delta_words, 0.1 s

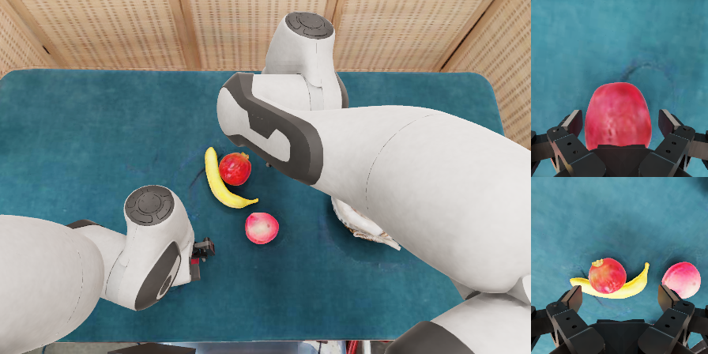R 6 717 347, -19 98 -9, 47 1 -88, 85. L -166 844 123, -3 99 -10, -98 -5 -17, 85. Camera 884, 2 93 36, 100 -2 0

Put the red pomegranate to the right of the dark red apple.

R left 34 down 38 away 8 ccw 1 close 1 L right 0 tipaway 0 open 1
